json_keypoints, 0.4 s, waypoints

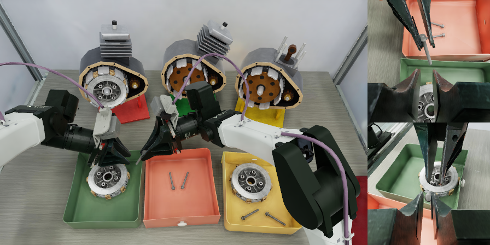R 343 101 132, -37 92 -12, 93 36 -7, 9. L 334 151 122, 5 -89 -46, -100 -6 0, 17. Camera 4 0 709, 60 1 -80, 2 -100 0
{"right": {"points": [387.0, -9.4, 146.1, 329.3, 96.0, 133.2, 356.2, 106.5, 131.0]}, "left": {"points": [327.8, 258.0, 177.0, 315.1, 150.3, 122.3, 352.5, 152.5, 122.2]}}

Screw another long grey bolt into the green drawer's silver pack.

{"right": {"points": [327.9, 54.3, 172.3, 323.6, 166.8, 129.7, 343.4, 164.9, 127.2]}, "left": {"points": [228.4, 396.2, 183.7, 259.9, 291.7, 130.4, 293.8, 308.7, 130.6]}}
